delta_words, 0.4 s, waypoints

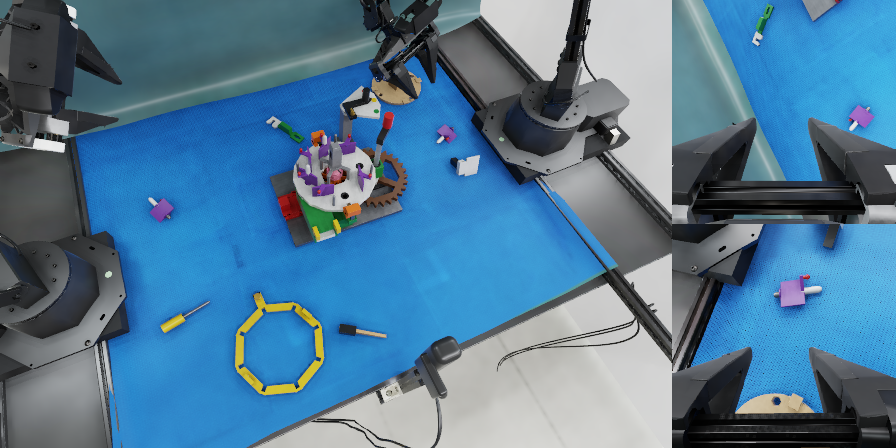R 193 563 622, 59 69 -43, -73 22 -65, 45. L -269 347 349, 40 81 43, -12 51 -85, 39. Camera 646, 2 89 46, 100 -2 0

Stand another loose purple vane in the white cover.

R right 22 down 48 near 27 tipnear 18 ccw 2 tipright 3 open 2 L right 2 down 3 away 3 tipaway 0 open 1
